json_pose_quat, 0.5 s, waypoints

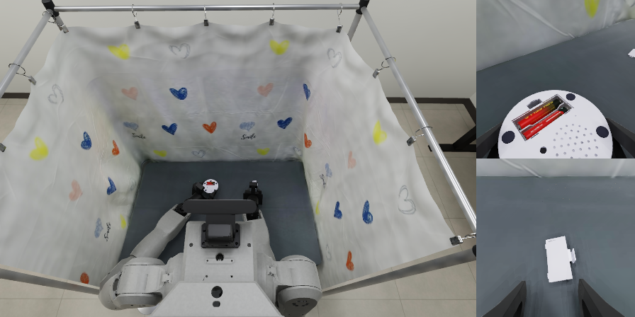R 527 -148 29, 85 -10 -51, -9 -99 5, 43. L 542 94 31, 75 -61 -25, -63 -78 2, 85. Camera -87 -35 1385, 52 -2 -86, -1 -100 2
{"right": {"position": [0.527, -0.148, 0.029], "rotation": [0.043, 0.868, -0.027, 0.493], "gripper": 0.043}, "left": {"position": [0.542, 0.094, 0.031], "rotation": [0.213, 0.746, -0.258, 0.575], "gripper": 0.085}}

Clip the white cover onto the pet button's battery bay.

{"right": {"position": [0.538, -0.156, 0.024], "rotation": [0.021, 0.881, 0.008, 0.473], "gripper": 0.044}, "left": {"position": [0.543, 0.094, 0.033], "gripper": 0.045}}
